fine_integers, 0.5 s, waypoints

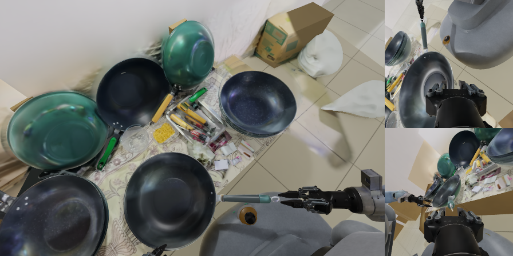R 148 -100 141, 52 80 -28, 42 -53 -73, 35. L 211 299 94, 13 -65 -75, -70 48 -54, 36. Camera 271 168 746, 35 -22 -91, -51 -86 1
14775,-9952,14055,-19496,-1209,-8679,3460,21112,29881,9434,11275,-25660,10391,3563

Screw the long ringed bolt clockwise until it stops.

12523,-13060,14998,-19565,-1197,-8613,3586,18840,31024,13083,11169,-25664,10260,3638
